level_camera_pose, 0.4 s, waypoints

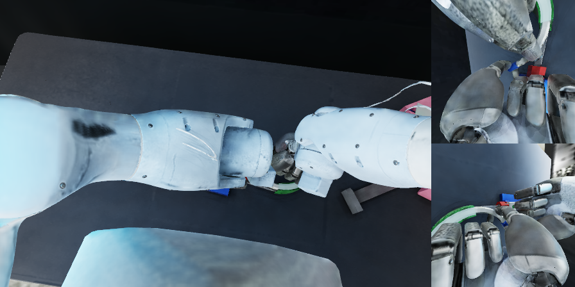R 94 724 177, -55 68 -48, -52 -73 -45, 11, tips -49 -84 193, -46 -100 194, -27 -76 98, -7 -80 92, 11 -87 83. L 73 722 225, 66 72 21, -67 69 -28, 11, tips -43 87 192, -44 107 194, -22 76 100, -3 78 94, 16 85 83. Camera 773, 0 94 33, 100 0 0
R523681294445568452448427455011t500500500i500500500m500500500r500500500l500500500 L518680306566572521433569472011t500500500i500500500m500500500r500500500l500500500

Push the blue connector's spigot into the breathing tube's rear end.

R523681294445568452448427455000 L518680306566573521433569473000
